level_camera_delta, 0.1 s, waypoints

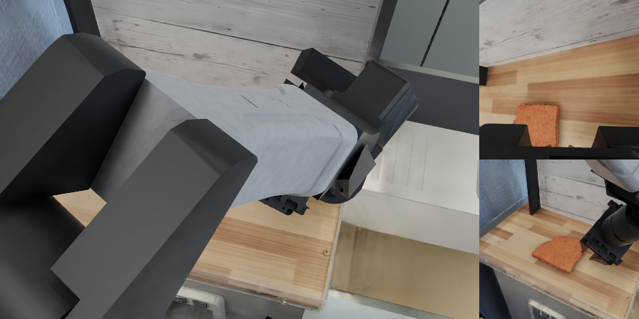R 5 574 313, -28 77 57, 84 49 -25, 21. Camera 610, 0 85 52, 100 0 0

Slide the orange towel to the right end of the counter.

R497481502498500483501
